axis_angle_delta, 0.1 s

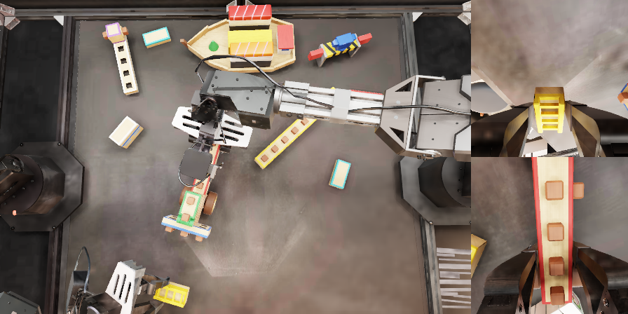R 77 63 57, -25 8 -97, 30 95 0, 31. L -220 166 88, 1 -45 -89, 95 -26 14, 31. Camera -29 15 697, 13 0 -99, -1 -100 0

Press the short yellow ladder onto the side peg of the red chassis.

right gripper: 0.0
left position: 0.3 1.5 2.7; rotation: -0.41 -0.62 -0.66 12.1; gripper: 0.0
